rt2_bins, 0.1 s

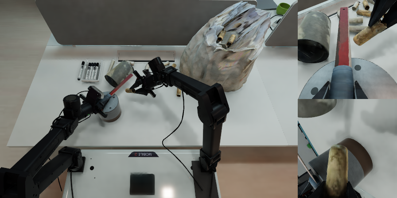R 339 49 124, 0 78 -62, -37 -58 -73, 22. L 280 182 134, 72 -56 -41, -63 -78 -4, 26. Camera -158 -18 879, 51 -1 -86, 0 -100 1

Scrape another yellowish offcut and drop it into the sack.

0 129 129 127 140 152 104 255 128 128 128 127 128 128 255
